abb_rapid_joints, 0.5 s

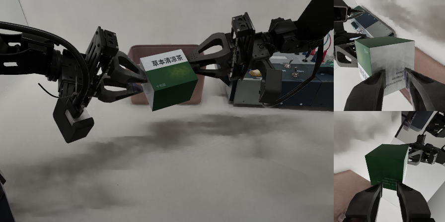R joints 9 22 44 -88 -74 -95, 276 -32 166, -4 97 -23, -50 18 85, 24. L joints -25 2 72 43 -52 106, 229 69 152, 43 -79 -44, 23 57 -79, 24. Camera -99 10 327, 81 1 -59, 1 -100 -1
T_ROB_R: MoveAbsJ [9.4,21.9,44.0,-88.4,-74.1,-94.9], vmax, fine, tool0;
T_ROB_R: g_MoveTo 23.6;
T_ROB_L: MoveAbsJ [-25.3,2.3,72.3,43.1,-51.9,105.9], vmax, fine, tool0;
T_ROB_L: g_MoveTo 23.9;

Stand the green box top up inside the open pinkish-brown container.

T_ROB_R: MoveAbsJ [10.3,28.2,31.2,-93.5,-88.5,-98.9], vmax, fine, tool0;
T_ROB_R: g_MoveTo 23.8;
T_ROB_L: MoveAbsJ [-9.9,13.5,61.7,67.0,-76.9,113.8], vmax, fine, tool0;
T_ROB_L: g_MoveTo 24.4;
